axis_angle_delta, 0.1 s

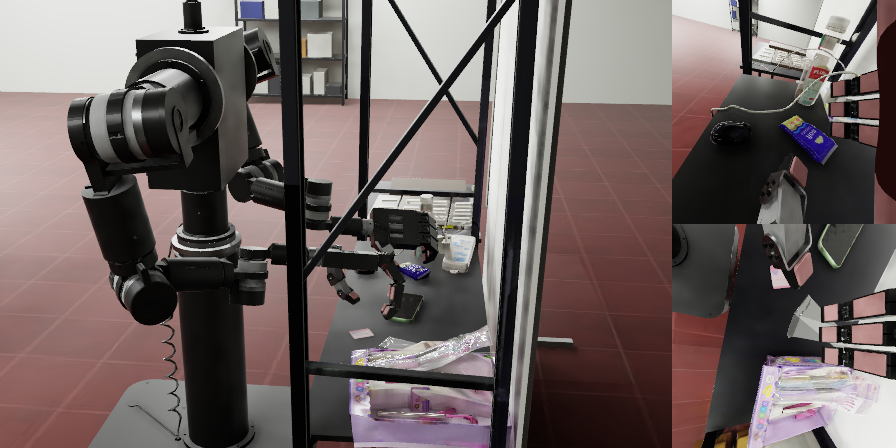R 419 -105 106, 40 67 -63, 77 -62 -17, 63, tips -26 91 161, -19 155 181, -25 178 157, -22 198 130. L 503 281 68, 46 -16 -87, -55 -83 -13, 81, tips -29 -96 159, -5 -182 188, -12 -203 162, -12 -221 133. Camera 518 -1775 925, -10 93 -34, 99 10 0

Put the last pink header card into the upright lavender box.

right position: -1.5 2.6 -3.6; rotation: 0.12 -0.04 0.99 3.6; gripper: 6.3; index: 0.1 0.1 0.1; ring: 0.1 0.1 0.1
left position: 0.4 1.0 -0.3; rotation: 0.53 0.20 0.82 2.0; gripper: 8.0; thumb: 0.0 0.0 0.0; middle: 0.1 -0.1 0.0; ring: 0.0 0.0 0.0
